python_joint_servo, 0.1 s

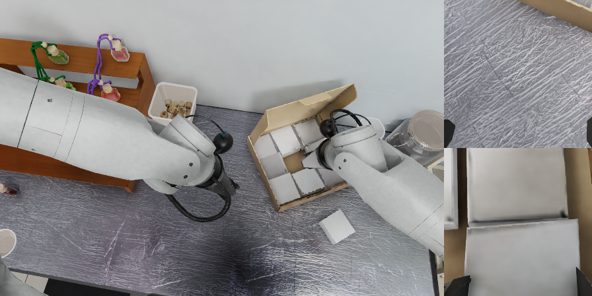R joints -43 -39 19 -98 85 54 -35, 478 -194 44, 41 4 -91, 43 -89 16, 59. L joints 156 53 -135 -126 -138 21 39, 340 59 140, 25 -18 -95, -58 -82 0, 82. Camera 106 9 815, 40 7 -91, 17 -99 0
right.servo_j([-0.748, -0.675, 0.334, -1.718, 1.486, 0.935, -0.619])
right.gripper.move(0.059)
left.servo_j([2.718, 0.932, -2.360, -2.201, -2.401, 0.364, 0.688])
left.gripper.move(0.082)

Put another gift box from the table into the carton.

right.servo_j([-0.700, -0.684, 0.259, -1.689, 1.485, 0.910, -0.608])
right.gripper.move(0.057)
